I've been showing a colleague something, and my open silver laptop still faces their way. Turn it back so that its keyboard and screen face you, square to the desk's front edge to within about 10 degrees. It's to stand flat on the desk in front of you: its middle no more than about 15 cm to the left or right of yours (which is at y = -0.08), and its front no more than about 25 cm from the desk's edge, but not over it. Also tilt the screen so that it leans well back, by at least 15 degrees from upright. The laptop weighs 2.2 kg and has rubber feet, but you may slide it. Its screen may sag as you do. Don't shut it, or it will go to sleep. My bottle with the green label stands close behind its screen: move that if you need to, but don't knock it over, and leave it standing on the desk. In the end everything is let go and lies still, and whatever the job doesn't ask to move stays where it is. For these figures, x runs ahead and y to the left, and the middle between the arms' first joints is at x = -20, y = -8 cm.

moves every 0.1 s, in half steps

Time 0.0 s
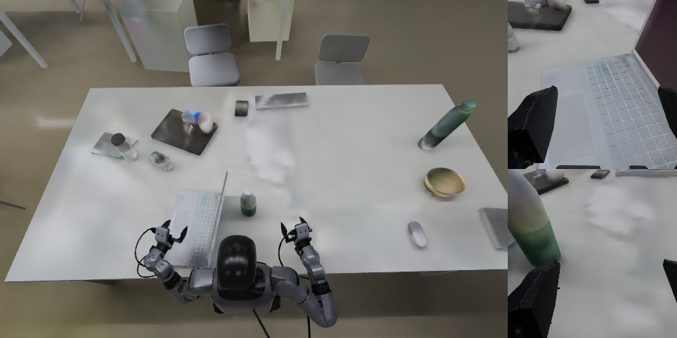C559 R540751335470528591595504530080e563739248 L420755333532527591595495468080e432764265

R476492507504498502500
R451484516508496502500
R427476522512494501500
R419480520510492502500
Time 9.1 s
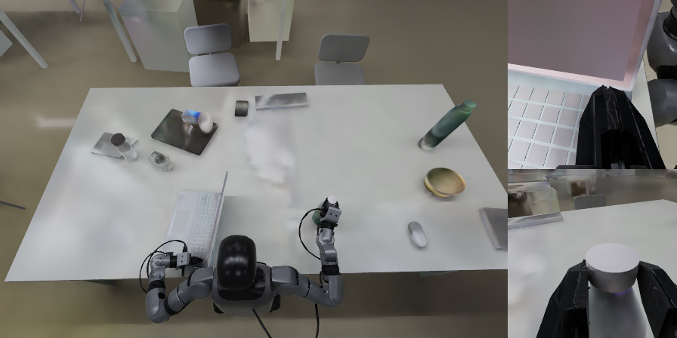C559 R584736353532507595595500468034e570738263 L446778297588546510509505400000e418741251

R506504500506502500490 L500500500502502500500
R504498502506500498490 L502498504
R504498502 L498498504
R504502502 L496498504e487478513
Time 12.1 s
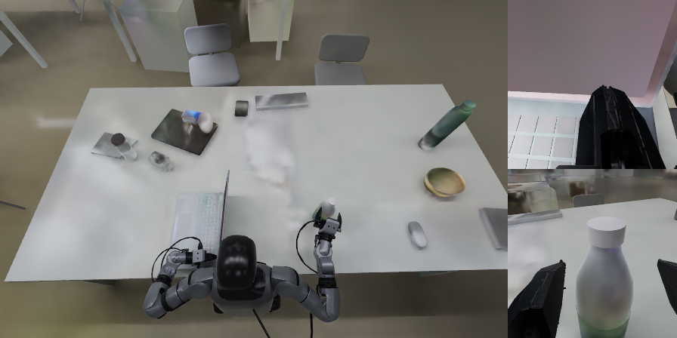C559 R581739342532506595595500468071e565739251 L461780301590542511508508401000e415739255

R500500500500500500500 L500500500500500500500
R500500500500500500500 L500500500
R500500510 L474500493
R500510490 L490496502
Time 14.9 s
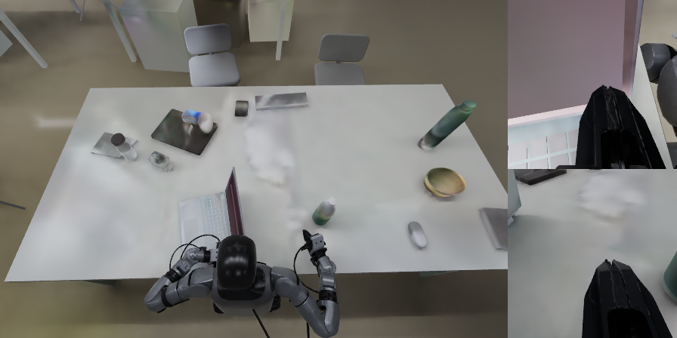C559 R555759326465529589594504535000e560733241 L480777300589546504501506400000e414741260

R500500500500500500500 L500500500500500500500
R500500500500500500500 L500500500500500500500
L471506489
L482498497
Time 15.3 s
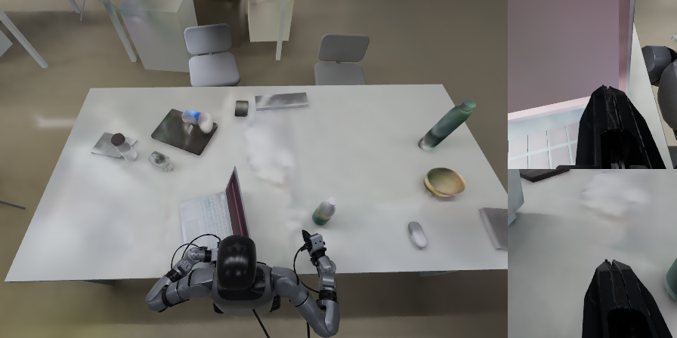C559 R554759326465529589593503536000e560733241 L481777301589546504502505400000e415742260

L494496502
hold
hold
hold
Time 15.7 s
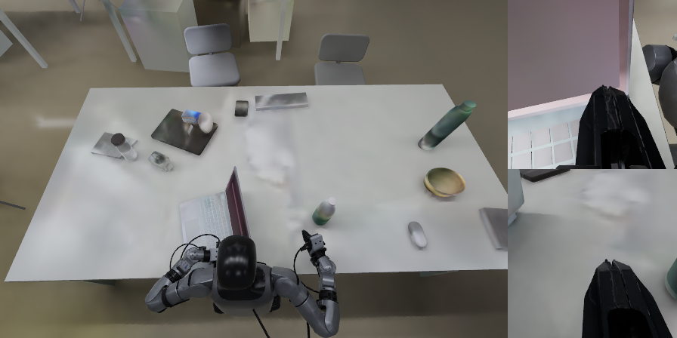C559 R554760326464529589593503536000e560733241 L480776301589545505502506400000e414742260

hold
hold
hold
hold
L506512498499504486500
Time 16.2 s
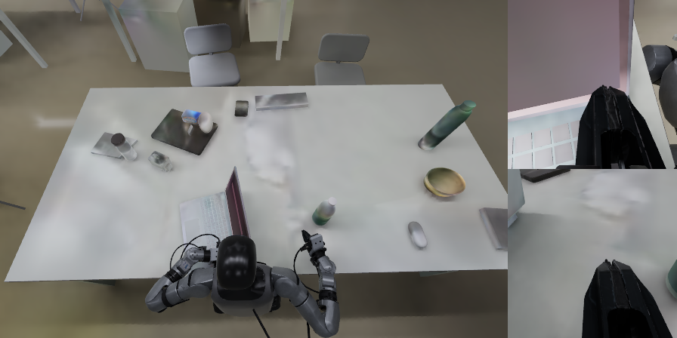C559 R554760326464529589593504536000e560733241 L480776301590544504502507400000e415743260

L508522496499506470500
L508530494498508464500
L506534490496508464500
L510526494497506478500
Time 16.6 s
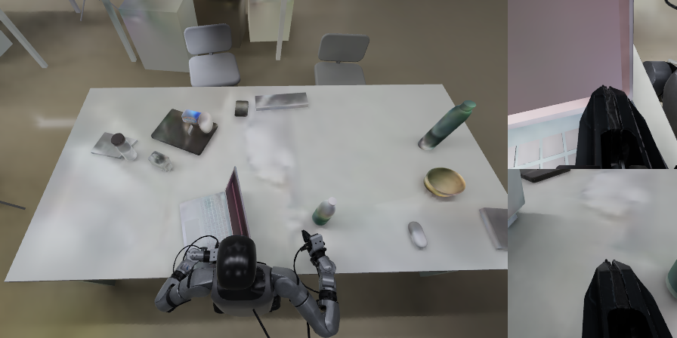C559 R554760326464529589593504536000e560733241 L482780301596527502500506400000e420751260

L512516495498504490500
L516500497
L518490501
L524486503
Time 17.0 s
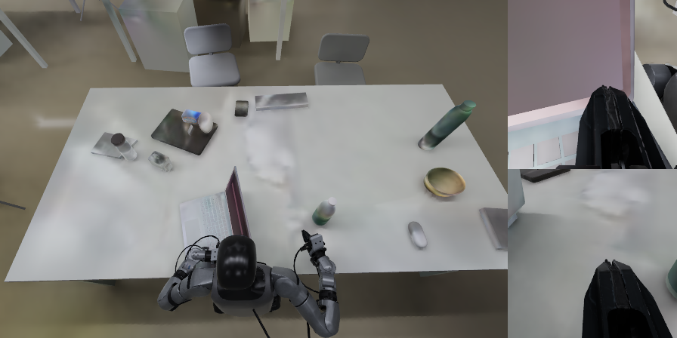C559 R554760326464529589593504536000e560733241 L483781301597524499498505400000e421753261

L528484505500498498500
L532484508
L534486508
L537488510500496498500
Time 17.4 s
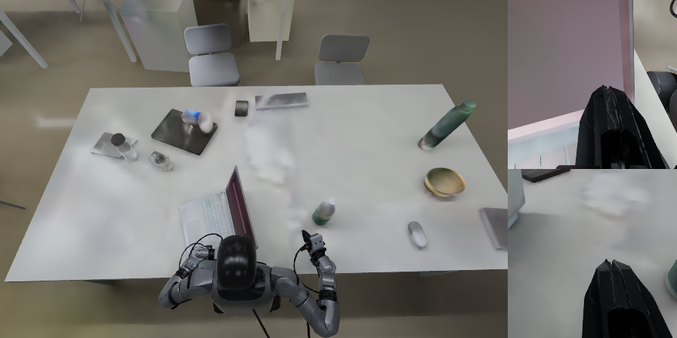C559 R554760326464529589593504536000e560733241 L488778303597523500499506400000e422754263

L537492510
L539494512
L537496512
L535498510498496500500
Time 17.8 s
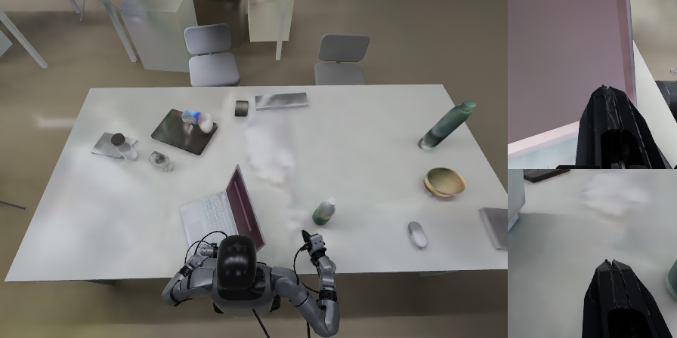C559 R554760326464529589593504536000e560733241 L493776305597522502500506400000e423757265

L535500510
L535500512
L535502514498496502500
L533502514
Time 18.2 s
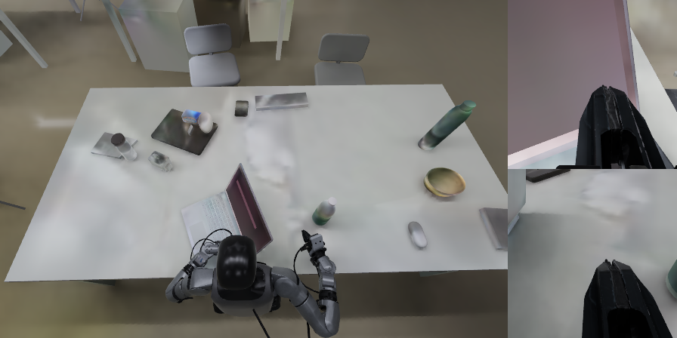C559 R554760326464529589593504536000e560733241 L498775308598522503502507400000e426759268

L533502514
L533502514
L531502517496496502500
L531502517496496502500
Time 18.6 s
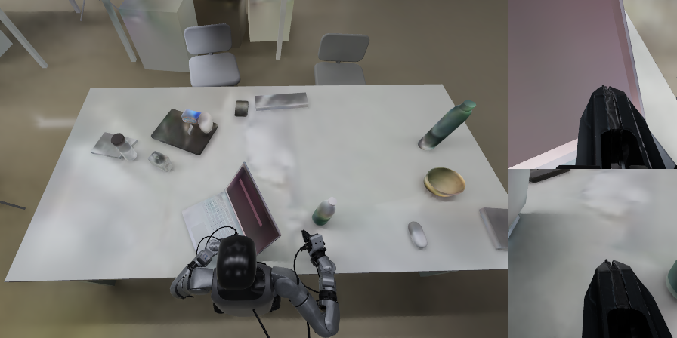C559 R554760326464529589593504536000e560733241 L503775311597522504503506400000e429762272

L531502519498496502500
L531502519
L531502521498494502500
L529504521498494504500
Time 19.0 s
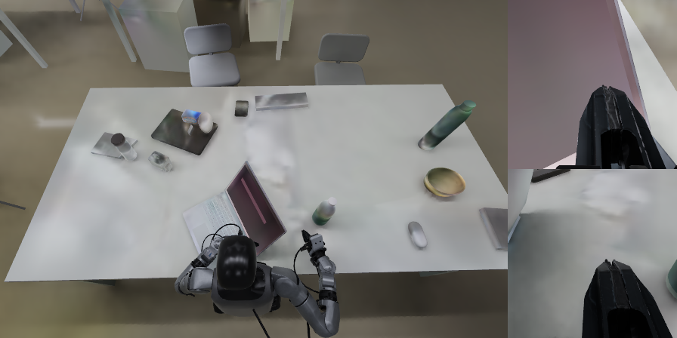C559 R554760326464529589593504536000e560733241 L507773313598521505504507400000e432764275

L500500500500500500500
L500500500
L500496500
L502492502
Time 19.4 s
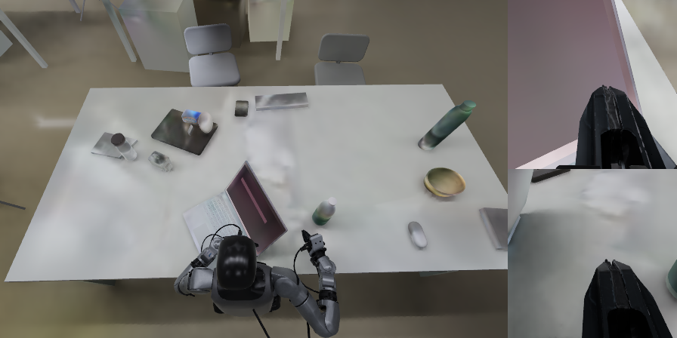C559 R554760326464529589593504536000e560733241 L507774313597522505504504400000e431764274

L498500498
L500494500
L500496502
L500496502
L502496502
hold
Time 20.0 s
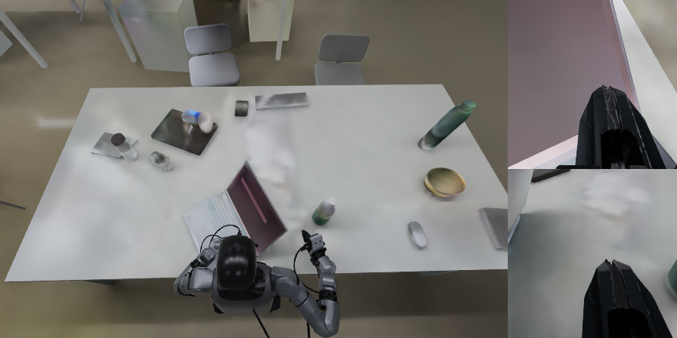C559 R554760326464529589593504536000e560732241 L506775312597522505504505400000e430763273

R485500489498498508540 L482486507504494504540
R471500477495498514540 L465474512506486508540
R454498466493496522540 L445462517509478512540
R446498463491494526536 L437454519509472512540
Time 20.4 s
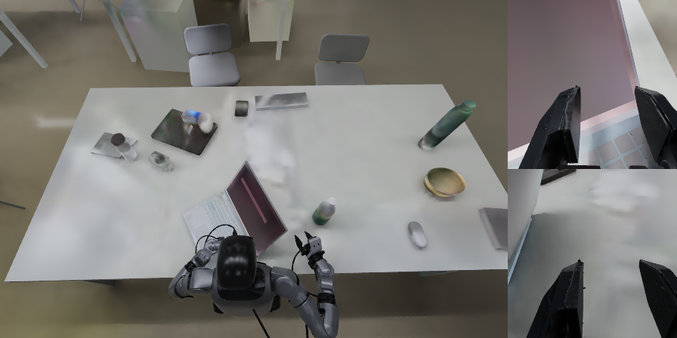C559 R550760322461529587592512537048e558731238 L499771314595527514512510401050e426760271

R452498466493494524523 L445458519508476510536
R452498466493494524510 L445456523511478512522
R450498466493496524500 L441454527511480514507
R450498466493496524500 L439456527511480517500
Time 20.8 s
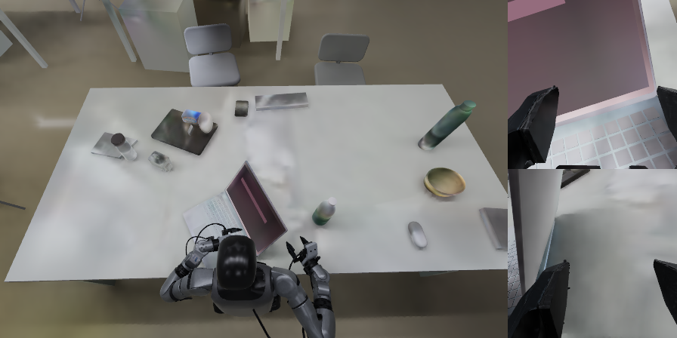C559 R542760316455528585589527538064e555728234 L489763318590533528524518404078e421754268

R448498468493494524500 L439452529511482517500
R447498471493494526500 L437452531511482519500
R445498471493494526500 L436454533509484520500
R445498477493496524500 L437456531507484520500e470452509
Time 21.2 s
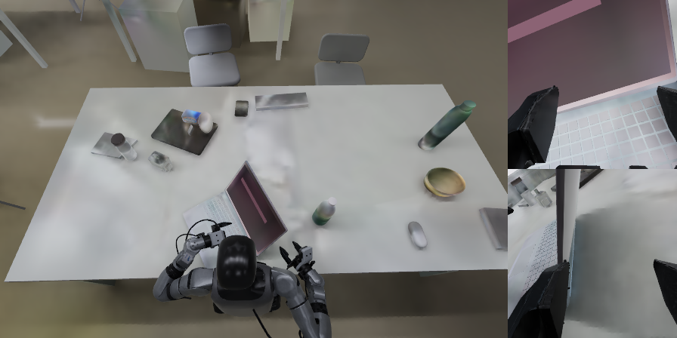C559 R534760311449525583583540539064e551727232 L479755323583541539529527408078e416748268

R449498482493496522500 L443460529507486518500e474452507
R453498486493496518500 L451464526507488514500
R461500488493496516500 L459470526506488510500
R465500490495496512500 L463478522504488510500
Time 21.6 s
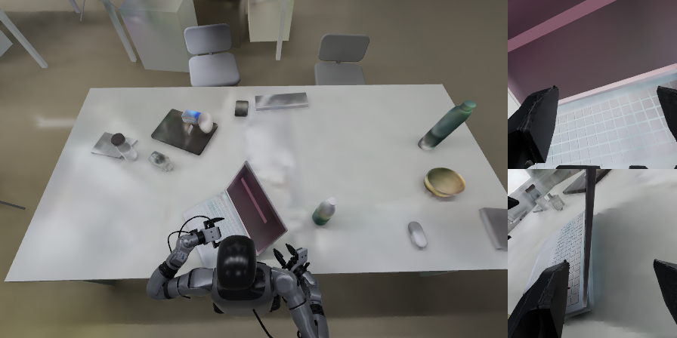C559 R528759309446522581578548539064e550726231 L473750325578545544531533411078e413743269

R476502491496498510500 L473486517502492506500
R480500493496498508500 L475488515502492506500e490474496
R482500493496498508500e506490502 L477488515500494504500e490472496
R480500493496498506500e508490502 L477484515502492504500
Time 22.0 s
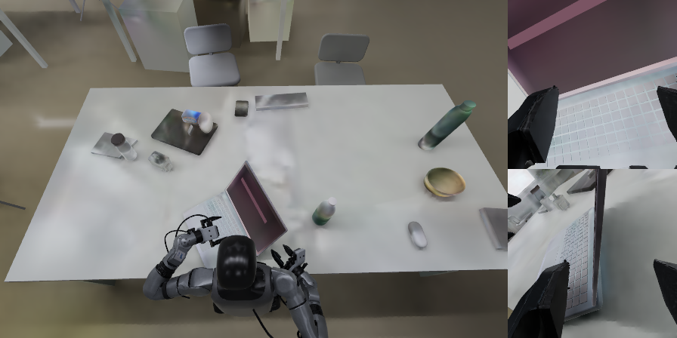C559 R525760308444522580576552539064e550726230 L470748327574548546531536412078e412739269

R480498495498500508500 L479482517504492502500
R482498495498500508500 L477486517502492504500
R482498495498498508500 L477490515502492506500
R486498495 L481492513500494504500
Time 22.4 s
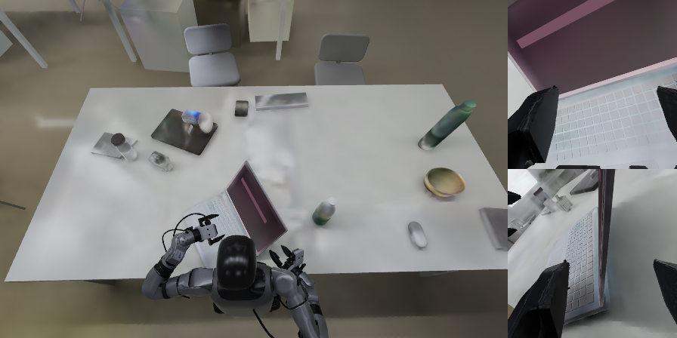C559 R524760308443520580574555539064e550726231 L468746328572549549532539414078e411737269

R488498497 L484494511e496482494
R490498496 L486496509e496484494
R490498498 L490494510
R492498498 L491492512502494498500
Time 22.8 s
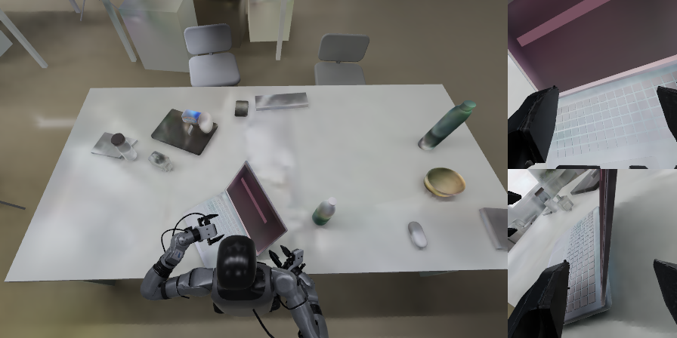C559 R523760308443520579573556539064e550726231 L467746328572550548532538413078e411735269

R492498498 L490496510
R494498498 L492498506
R496500498 L494498504
L496500502
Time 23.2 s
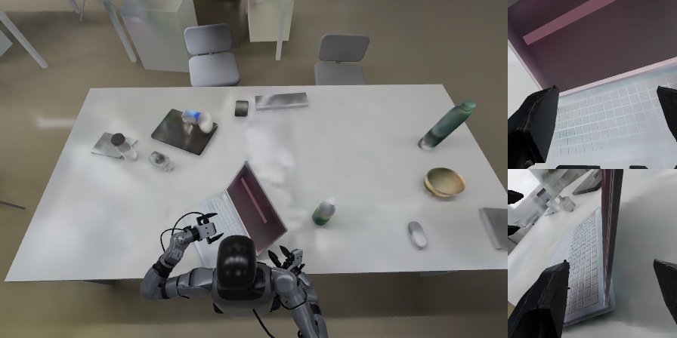C559 R522759308442519579573556539064e550726231 L466745329571549550534539414078e411735269

hold
hold
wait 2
R491504518500500500460
R482506533500498500460
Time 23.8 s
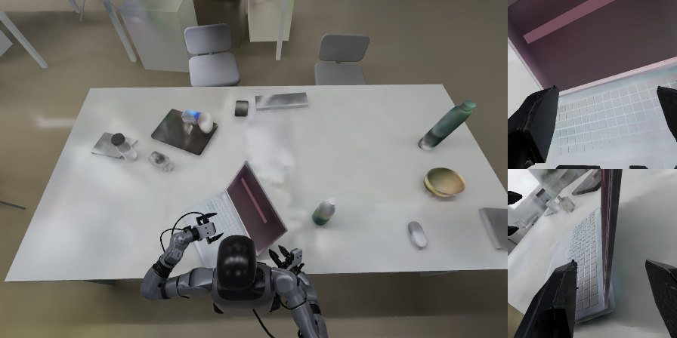C559 R521760309442519579573556539042e550727231 L466745329571549550534538414078e411735269

R476506539498496502461
R483506525496498502480
R485506519496500502492
R485504517
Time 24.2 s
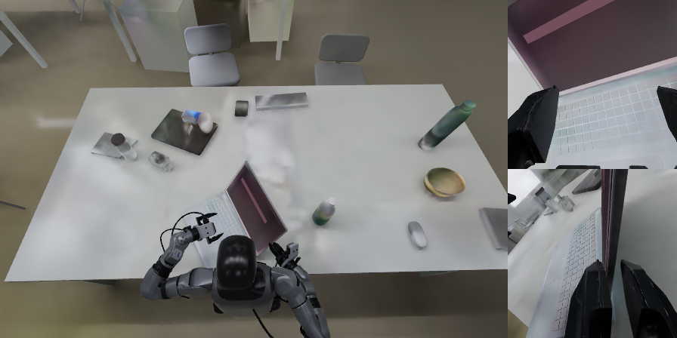C559 R519761314441520579572557540013e553733235 L466745329571549550534538414078e411735269

R485502517
R487504515e517512519
R487504513e517510519
R490500510
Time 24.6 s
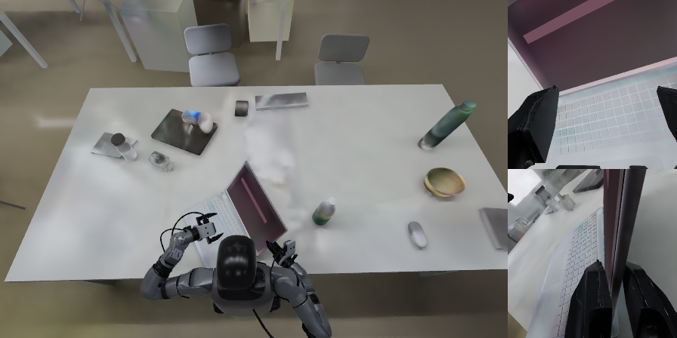C559 R516762316441520578572557540013e556736238 L466745329571549550534538414078e411735269

R495500512
R493502512
R492502508
R496502504
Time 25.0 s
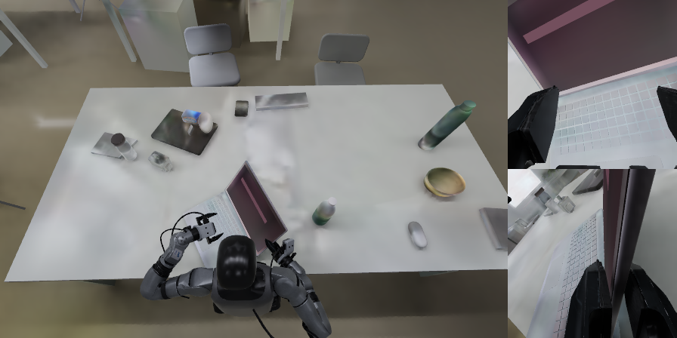C559 R515762318441520578572557540013e556737239 L466745329571549550534538414078e411735269

hold
hold
hold
R500498504502500500486 L484486505504498508500
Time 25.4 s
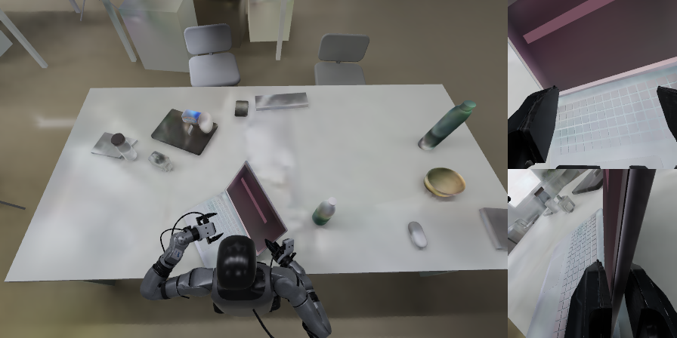C559 R515762318441520578572557540013e556738239 L466745329571549550534538414078e411735269

R502498504504500498486 L468472510507498516500
R498488504506498502493 L449456514511496525500
R500484508508500502493 L439448517513492529500
R502482508508500504493 L445454517513492525500
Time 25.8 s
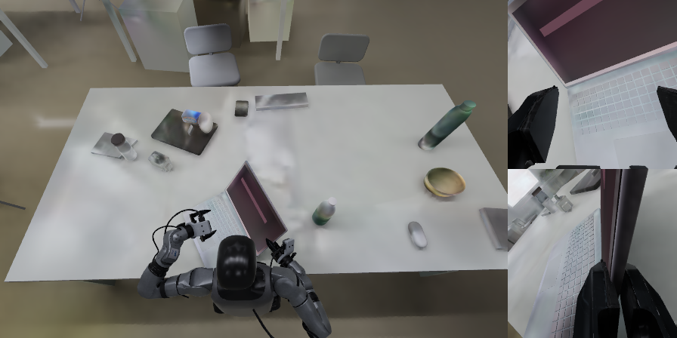C559 R515763318442521579573556539007e556738239 L460740331564555553530546416078e410731269

R509480514510500504493 L443452517513492527500
R515476521512500503493 L439448519513492529500
R517476521512500503493e519496517 L445452517513492525500
R523476529512498503493e529496529 L453458518513498527500
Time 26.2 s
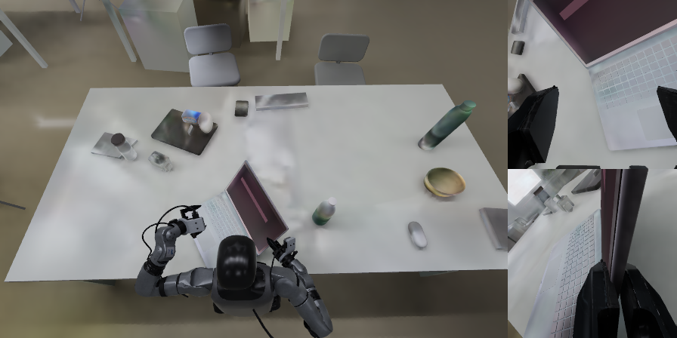C559 R517762320440520578572556541007e558738242 L450731333552562560523557421078e409725271

R530476537512494503493 L459462518512502533500
R536474548512490505493 L477476519510510540500
R541474554512486503493 L493490518508516538500
R543472558512486503493 L507504516504522536500
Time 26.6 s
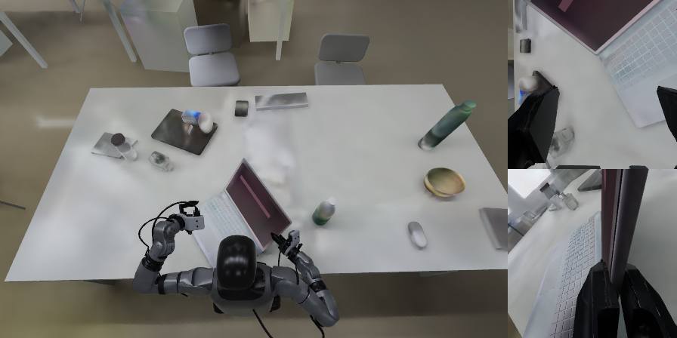C559 R522762326434519572568556548007e565737250 L447728336542569559504564423078e410719273

R543472560512484503493 L511508516502522536500
R543470562512484505493 L513508515502522536500
R541470562512484505493 L513508515502522536500
R537470560512486505493 L511506517504522534500
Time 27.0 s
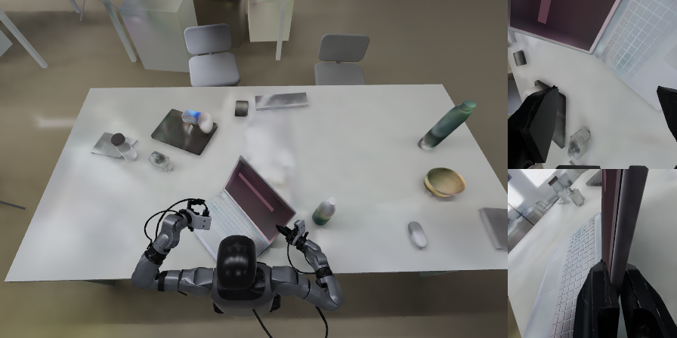C559 R527762334425518564561556556007e569737261 L450730338534577553478562425078e411712277

R531470555512486505493 L509504516503520530500
R524470545512490505493 L507502514503514522500
R522470537512492505493 L505500512503512520500
R518470533512492505493 L505500512503510518500
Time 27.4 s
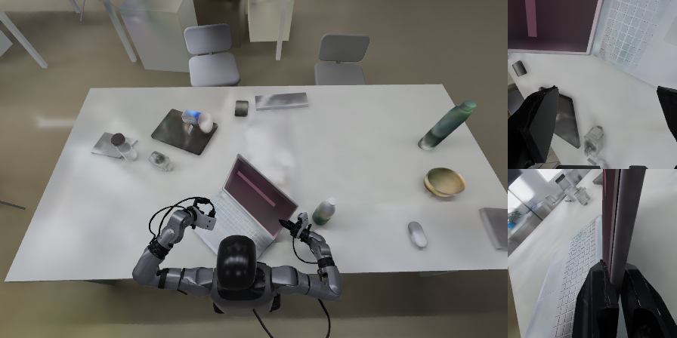C559 R530761340421516559556556560008e570738269 L453731340528582550461557428078e413707279

R516470533512494503493 L503500512505510516500
R514470531512494503492 L501498512505508514500
R511470525512496503493 L498498510504506510500
R511470525512496503492 L500496510502506510500
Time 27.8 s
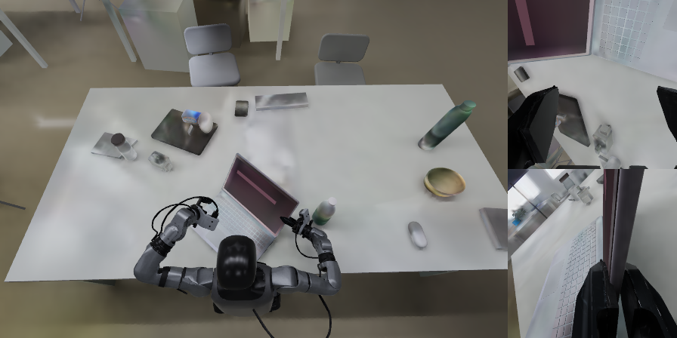C559 R532761343418515556554557563008e571739273 L454732340524584549452555431078e415704281

R511470525512496501492 L500496508502506510500
R511470527512496501492 L500496510502504510500
R509470522510498502492 L496496508504502506500
R507470516510498502492 L496496506
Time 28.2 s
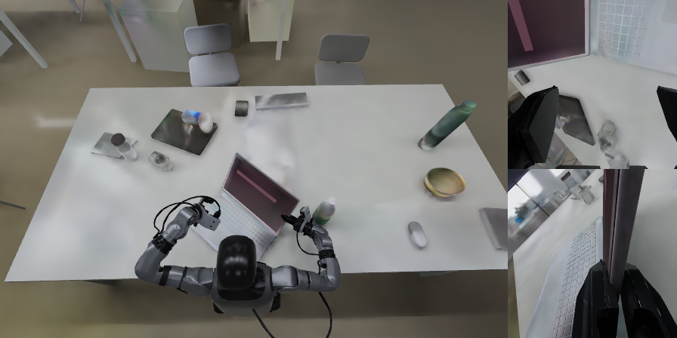C559 R533761345417515554552556564008e570739276 L454732341522585549447552433078e416702282

R505470514510500504492 L494494506
R505470514512500503492 L496494504
R505470512512500503492 L494494504
R505470512512500503492 L494494504
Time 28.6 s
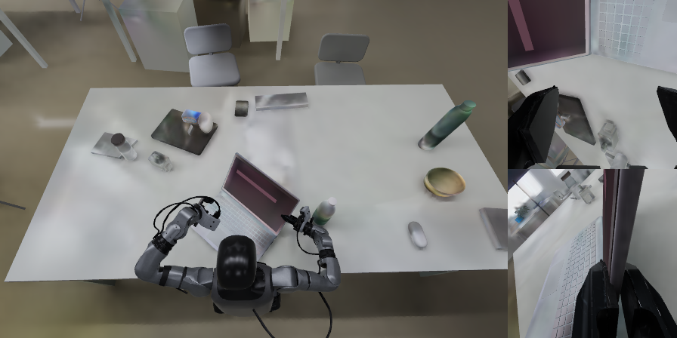C559 R533761345417516554552557564008e570739276 L454732341522584549447552433078e416702282

R503470512510500504492 L496494504
R503472512510500504492 L498496504
R503472512510500504492
R503472512512500503492
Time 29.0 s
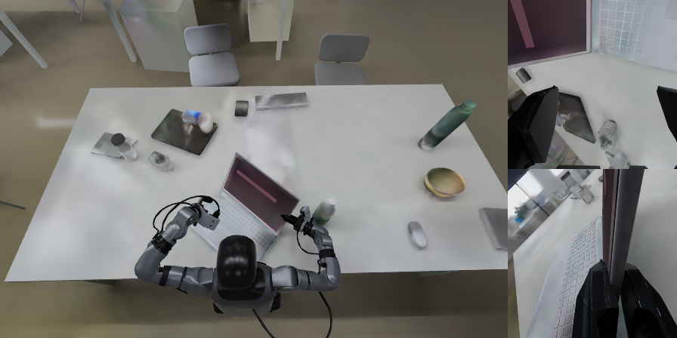C559 R533761345417516554552557564008e570739276 L454732342521584550448553433078e416702282

R502472510512500503492
R502474508510500504493
R502474508510500502493
R496484498512498493493
R487496489513496485493 L500502502
R477490473523494479493 L498504504500502498500
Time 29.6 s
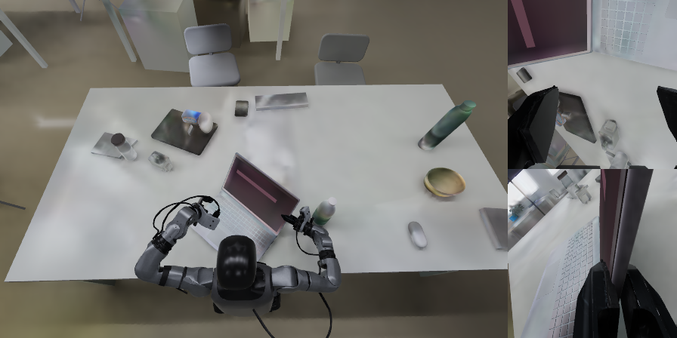C559 R533761345419517556556552565007e571738274 L454731342522584550448553434078e416702282

R464484462531490474493 L498506506
R460484456535490472493 L496508506500502496500
R460488456535490472493 L496508506
R460492456537490472493 L498508506
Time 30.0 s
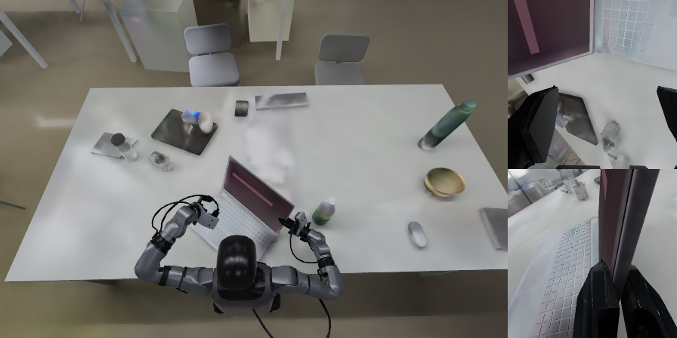C559 R529759340421519559561533572007e571737268 L453732343523583550448554434078e416703282

R460494454537492472493 L498508506500502496500
R460498454537492470493 L498508506
R460500454537494470493 L498508506
R460504456537494472493 L498508504498502498500
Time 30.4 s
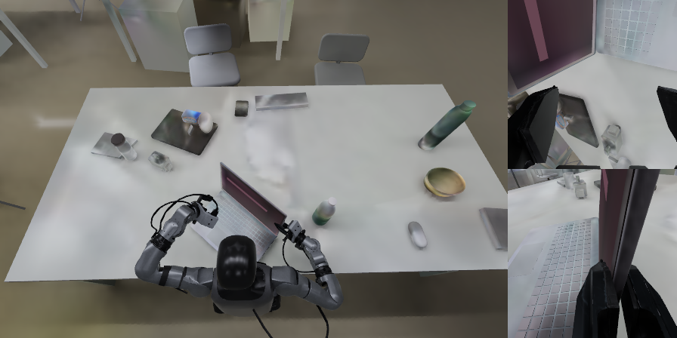C559 R524757334424518563564504576007e569737260 L453733344525583550448556435078e416703282

R460506456537494472493 L498506502
R462510456537494472493 L498504502
R460512454537494470493
R460514456537494470493
